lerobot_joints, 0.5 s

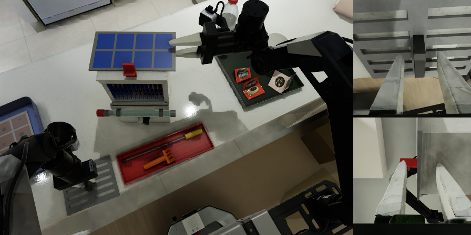R joints 7 137 -83 -53 67 86, 516 -106 265, 28 96 0, 1 0 -100, 33. L joints -11 138 -91 50 0 -6, 353 265 32, -18 1 -98, -8 -100 1, 35. Camera 174 48 717, 34 -16 -93, -42 -91 0
{"right_j1.pos": 6.7, "right_j2.pos": 137.2, "right_j3.pos": -83.3, "right_j4.pos": -53.4, "right_j5.pos": 67.4, "right_j6.pos": 86.4, "right_grip.pos": 33, "left_j1.pos": -11.4, "left_j2.pos": 137.7, "left_j3.pos": -90.8, "left_j4.pos": 50.1, "left_j5.pos": -0.2, "left_j6.pos": -6.5, "left_grip.pos": 36}

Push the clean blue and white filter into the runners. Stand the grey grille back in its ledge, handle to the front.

{"right_j1.pos": 6.8, "right_j2.pos": 136.9, "right_j3.pos": -84.3, "right_j4.pos": -51.9, "right_j5.pos": 67.4, "right_j6.pos": 86.4, "right_grip.pos": 0, "left_j1.pos": -11.4, "left_j2.pos": 137.4, "left_j3.pos": -89.7, "left_j4.pos": 49.3, "left_j5.pos": 0.0, "left_j6.pos": -6.7, "left_grip.pos": 0}
